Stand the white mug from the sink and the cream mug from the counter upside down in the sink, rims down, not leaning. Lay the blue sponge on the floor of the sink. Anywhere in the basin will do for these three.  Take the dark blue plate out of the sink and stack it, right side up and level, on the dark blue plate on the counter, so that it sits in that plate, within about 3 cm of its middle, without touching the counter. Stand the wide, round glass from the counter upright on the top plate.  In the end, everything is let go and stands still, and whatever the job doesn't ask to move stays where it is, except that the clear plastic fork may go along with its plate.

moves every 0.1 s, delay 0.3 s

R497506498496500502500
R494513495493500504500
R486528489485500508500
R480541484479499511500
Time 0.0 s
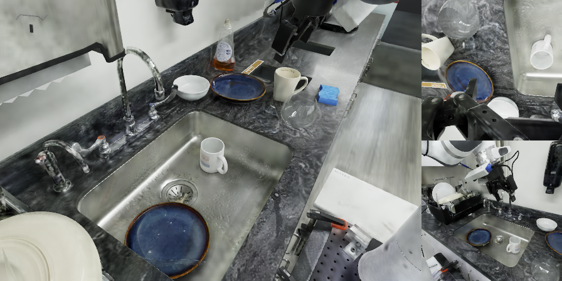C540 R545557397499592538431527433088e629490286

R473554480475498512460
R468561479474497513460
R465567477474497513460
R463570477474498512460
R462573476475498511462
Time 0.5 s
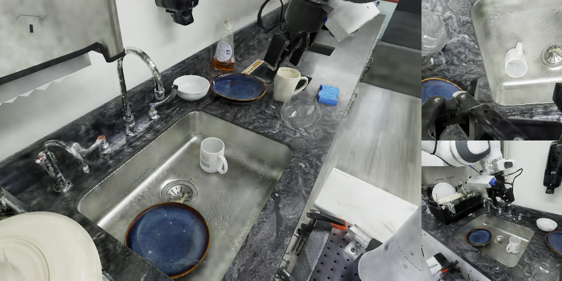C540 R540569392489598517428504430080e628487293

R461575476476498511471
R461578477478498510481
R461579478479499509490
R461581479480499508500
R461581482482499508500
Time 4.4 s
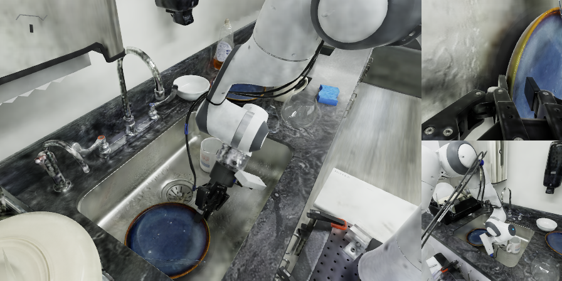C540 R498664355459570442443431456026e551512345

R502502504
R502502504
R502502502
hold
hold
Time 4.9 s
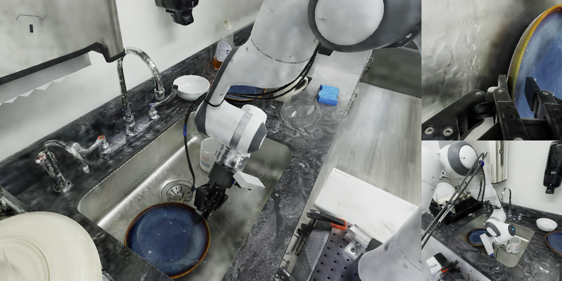C540 R497665356459571443443431455026e550513345

hold
hold
hold
hold
hold
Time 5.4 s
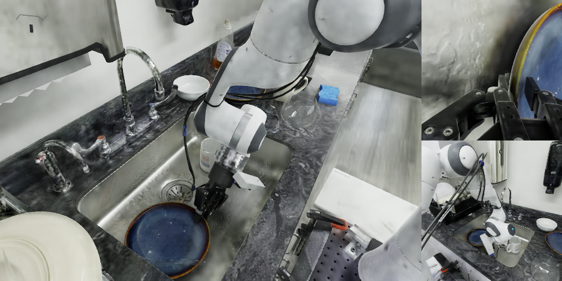C540 R498666356459572444442432455026e550513345

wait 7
R500498500499500500473
R500498500499500500473
R500498500499500500476
R500499500500500500486
R500499500500500500486
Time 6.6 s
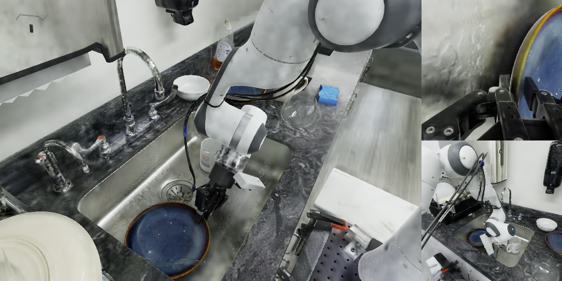C540 R498666356459572444442432455019e550513345

R500499500500500500486
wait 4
R501495501499500502490
R501492502498500503490
R502483505495500506490
R504473507492501509490
R505466509490501512490
R506461511489500513490
R506466509491500511490
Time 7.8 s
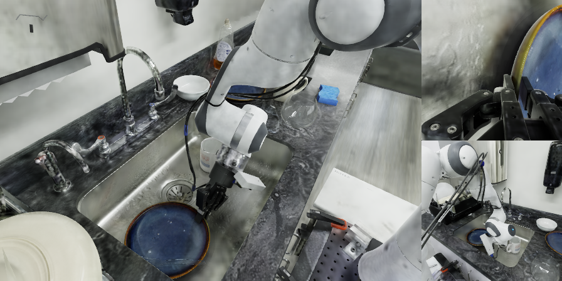C540 R498664356457569442444429457013e552512346

R504470505492499510490
R501477500495498507490
R499481496496498505490
R498484495497498504490
R498485495497498504490
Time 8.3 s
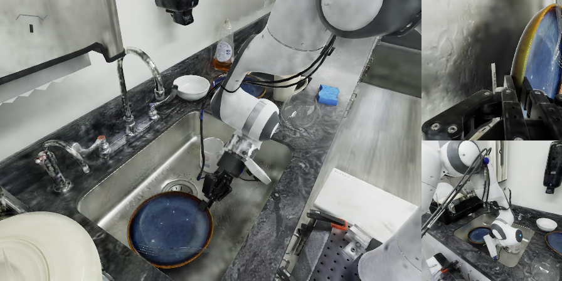C540 R500656361449560438451421464013e556511351

R498486495497498504490
R498486495497498503490
R499488497497498503490
R500491499
R501495501
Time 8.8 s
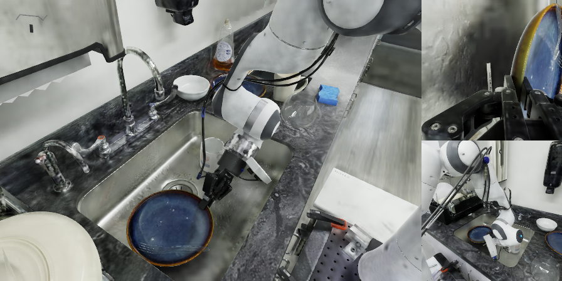C540 R500655360448558437453420464013e557510351

R501499501
hold
R500502499
R500502499
R499502499
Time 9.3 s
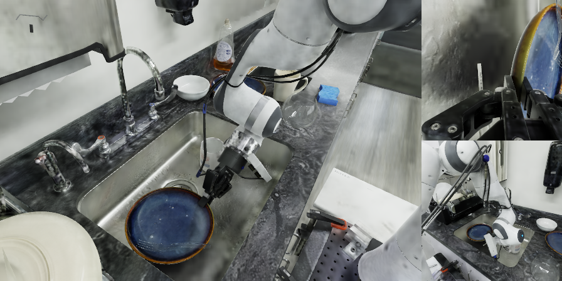C540 R500652360448556436455418466013e558509351

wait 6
R500502501
R500502501
R500495508501503499490
R500488514501505499490
R500472529501511499490
R500456543500516499490
R504444555500523498490
R509437560499527498490
R518439560499531499490
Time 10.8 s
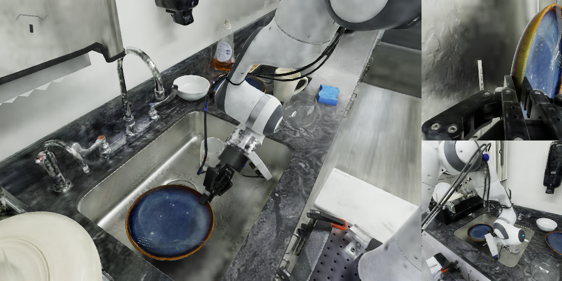C540 R500649365445556438453418467013e561507350

R524444559499534499490
R530451557499536498490
R534456556498537498490
R537460557498539498490
R539463558498540498490
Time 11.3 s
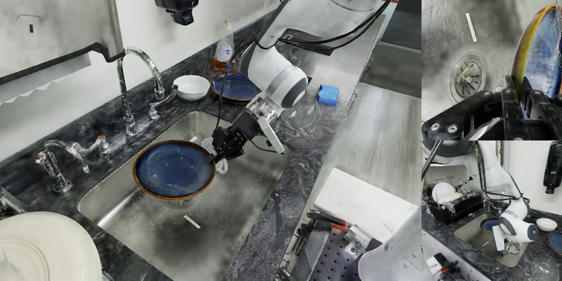C540 R504632386430557457445419482013e573498347

R539464559498540499490
R538464559498540499490
R535464561499541500490
R533464562499541500490
R531464563498541500490
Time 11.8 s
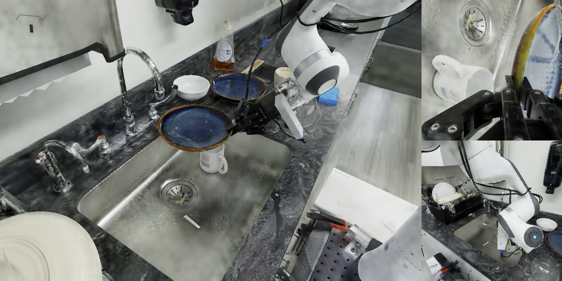C540 R518621409420560491440421508013e585490341

R530465564498540500490
R526468566498540500490
R522471569499539500490
R516482567499538499490
R512493564499536499490
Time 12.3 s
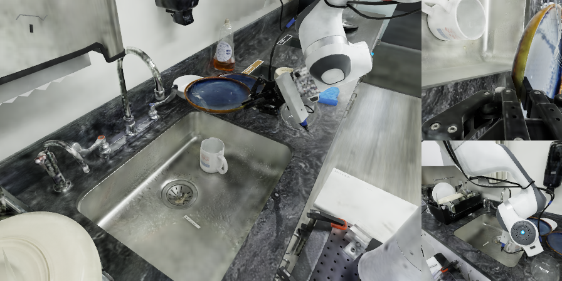C540 R532611433428561533451422538013e591487336

R508507558498533499490
R506518554499530497490
R504528544499525496490
R503533537499521495490
R503529528500515496490
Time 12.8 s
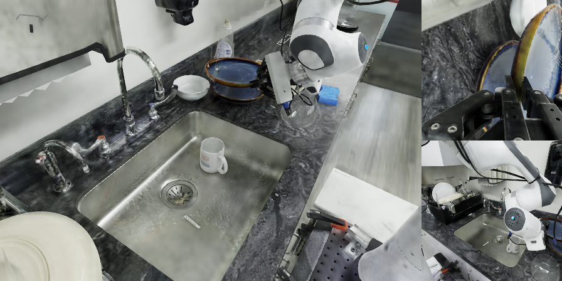C540 R537607453447560560474422556013e586489339

R502523522500511496490
R502512516501507496490
R502503513501505497490
R501497510501503497490
R502494509501503497490
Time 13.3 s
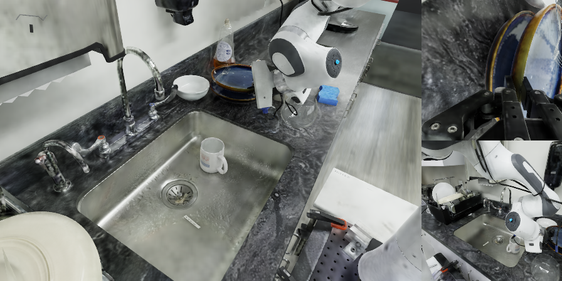C540 R538617460459562567483423561013e576495346

R502494508501503497490
R502495507501503497490
R501497505
R500499503
hold
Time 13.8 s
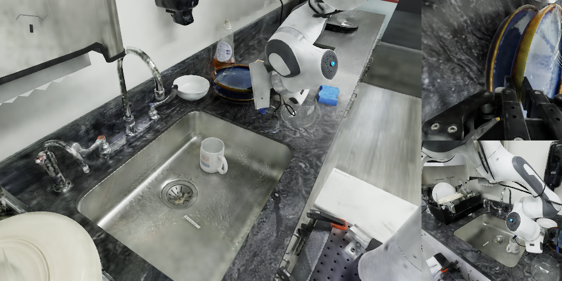C540 R538618462461562568483423561013e574497347

hold
hold
hold
hold
hold
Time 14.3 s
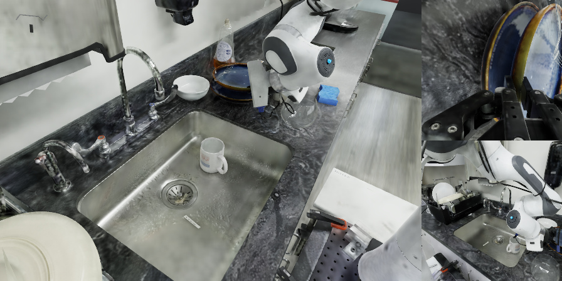C540 R538618463464563569482423561013e573497347

hold
R500501500
R500502500500499501490
R500507500
R500511500500499502490
R500515500
R499517501501499503490e488508503
R500515501501499503490e488507502
R500512500
R498508497499500503490
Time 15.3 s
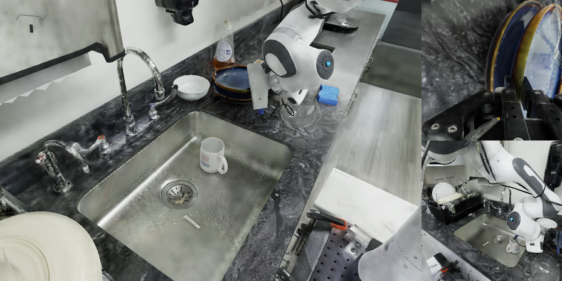C540 R538620463463563569482423561013e572498348

R498505496499500504490
R498502497499500504490
R498501497499500504490
R498501497499500504514
R498501497499500504510
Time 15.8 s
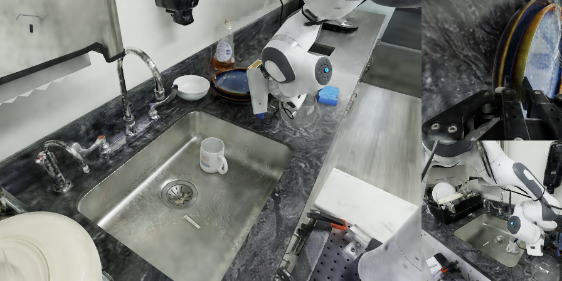C540 R539623464463562569481422560013e569500349

R499500498499500503510
R501501496e495500495
R501501496e494500495
R500501497
R500504496
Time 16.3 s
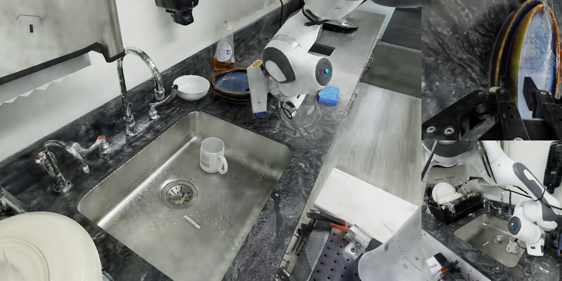C540 R538622464462561570484422560023e569500349

R501505497
R502506497
R502506497
R502506497
R501505498
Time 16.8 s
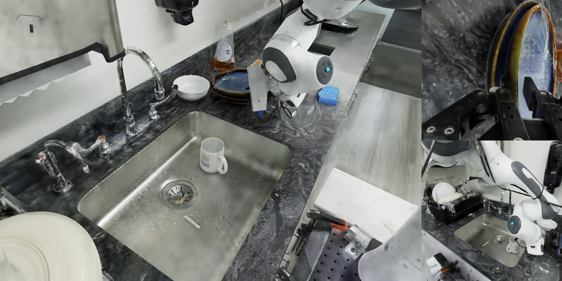C540 R538621464462561570484421560023e568500347

R500503499
R500502499
hold
hold
hold
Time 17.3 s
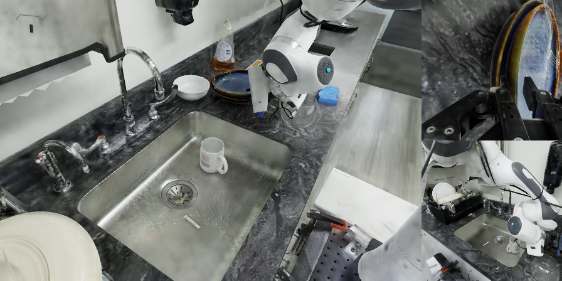C540 R538623464461562569484422561023e568500347

hold
R501498498
R502496497
R505492492
R507487487
R510481482
R512475477
R516466477492501508500e539472479
R519460478486502514500e551469480
R517466483486502513500
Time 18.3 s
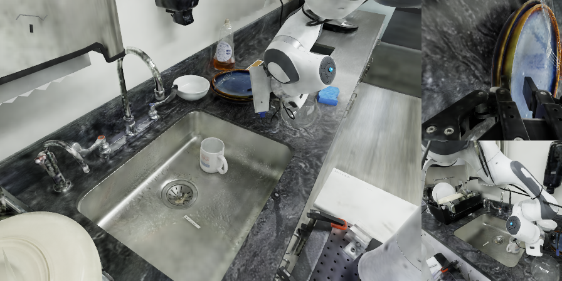C540 R539621462462561569484422561023e569498346

R527461489485503515500
R535458492484504516500
R546459497482504518522
R551460500481504519522
R559468502480505518520
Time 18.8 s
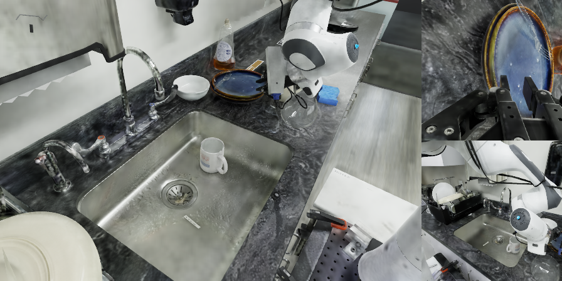C540 R546610459454566560495431572023e581491341

R564476505480505517510
R568487509478505516500
R571495515477505516500
R568503522475506516500
R565512528473506515500
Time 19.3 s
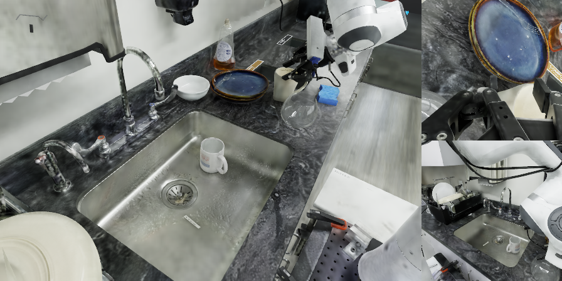C540 R567598462442568545511452587045e595487340

R554518529475504512500
R545522530477503509500
R531521526483501506500
R522517523487501504500
R512511518493500502500
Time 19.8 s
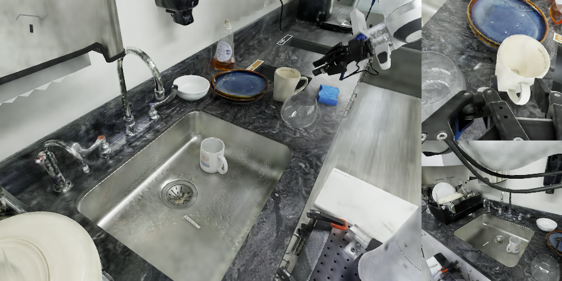C540 R594597466428564527526489596045e599493352

R506505515496500501500
R502500512
R501498510
R501498509
R502499508
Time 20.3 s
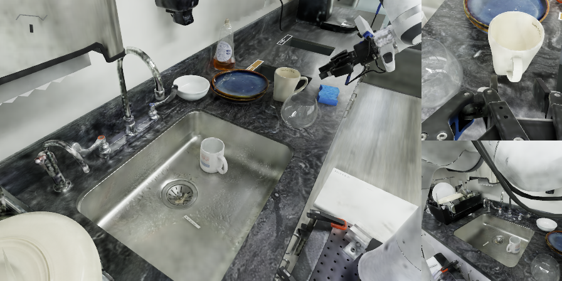C540 R599602469426564520527501596045e598501363

R501500507
R501501505
R500501503
hold
hold
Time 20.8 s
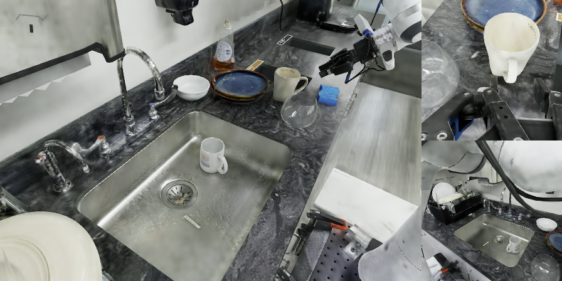C540 R600601471426564520527501596045e599501364

R499498500
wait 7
R496501501
R494504501
R486510504501499500500
R480517506
R477522507
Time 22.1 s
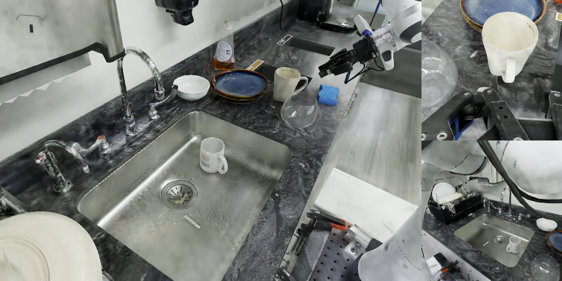C540 R599602472426564520526501597045e598502365

R478526509
R481527509
R484525509501500497500
R489521508502500497500
R493517508502500497500
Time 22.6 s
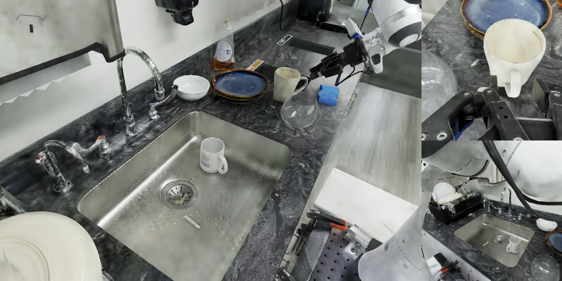C540 R592605473424563518525502597045e597504366

R497512507503500497500
R500509506503500497500
R501507506503500497500
R501507506503500497500
R501507505503500497460
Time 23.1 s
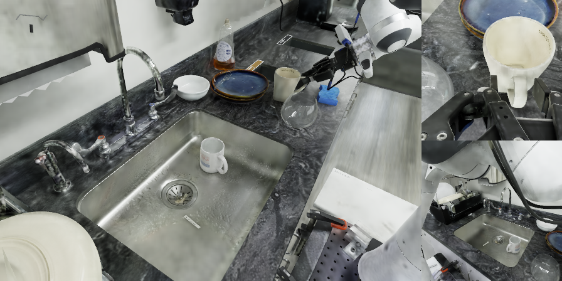C540 R587610473424563518525503597045e595506368

R501507505503500497460
R501507504502499498460
R501506502501499499468
R501504501501499499478
R501503500500499499483
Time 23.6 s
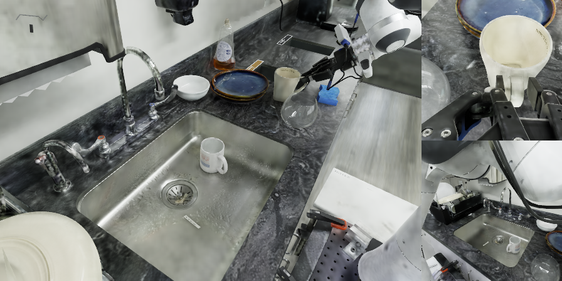C540 R587611474425564519526501597027e595506368

R501503500500500499483
R501503500500500499483
R501503500
R501503500
R501503500
R501503500
R501499500
R501496500500500500490
R501486500500500502490
R501476500501500503490
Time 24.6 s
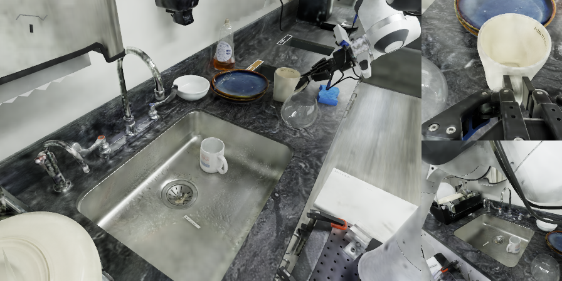C540 R587611475426564519525500597017e594506369

R501466500501500504490
R500457499501500506490
R497455498501500507490
R495455495500499508490
R494460493500499507490
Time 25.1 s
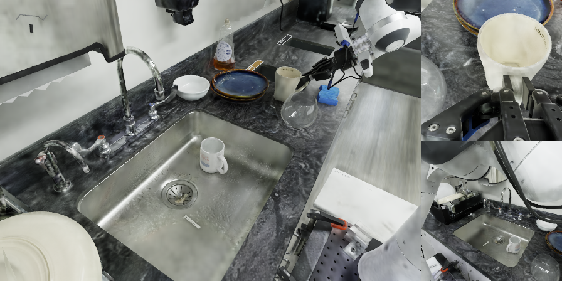C540 R589610476426564520525499597017e594506368

R493465493499500507490
R493469492498500506490
R493471492498500506490
R493471492498500506490
R494471492498500506490
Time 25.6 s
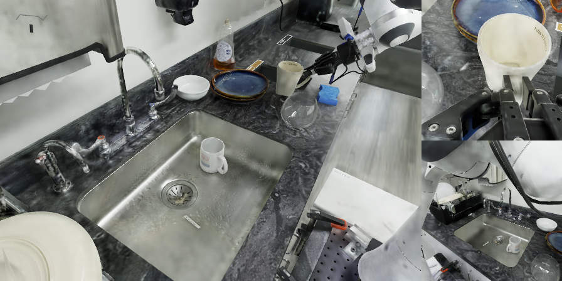C540 R589606477425563521525497597017e595505367

R495474492498500505490
R498480493499500504490
R500489495
R501497496
R500503497
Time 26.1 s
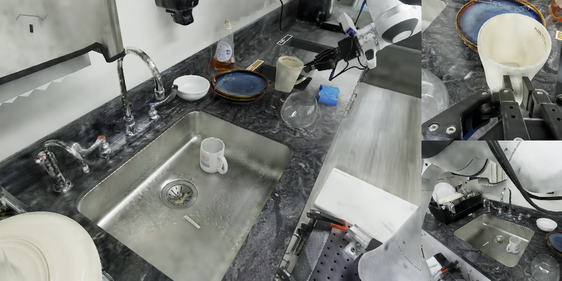C540 R587600476423561520525499597017e595503366

R499505499
R498504500
R499502502
R500501503
R501501503
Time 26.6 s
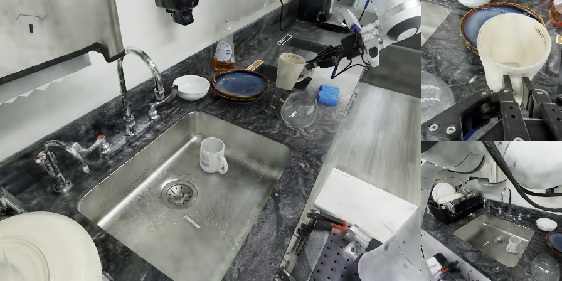C540 R588598474422559520525501597017e597502364

R502501503
R501501503
R501501503
R500501503
R500501503
R501501503
R501500503
R501500502
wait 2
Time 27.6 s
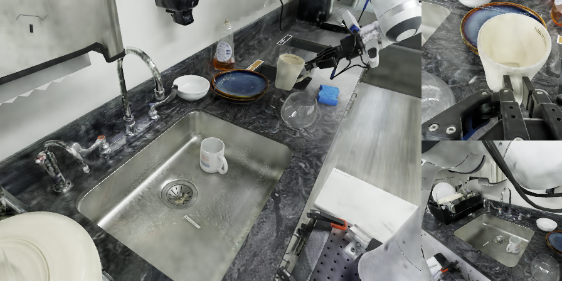C540 R587598474422559520525501597017e597502364

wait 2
R495496494
R490492488
R478481474
R467471459500499499490
R457469442501497496490
R453470430502495493490
R451477421503492491490
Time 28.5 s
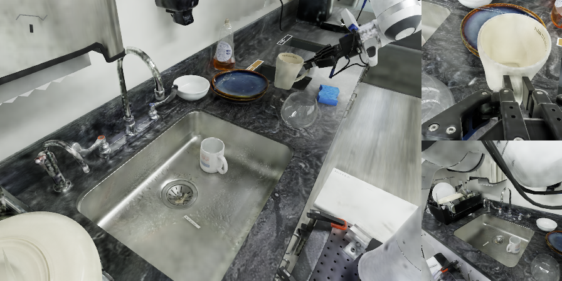C540 R584596473423560520524499597017e597498359

R451484416504491489490
R453494414505488486490
R453501413507486484490
R453507413508484482490
R454511414509483481490
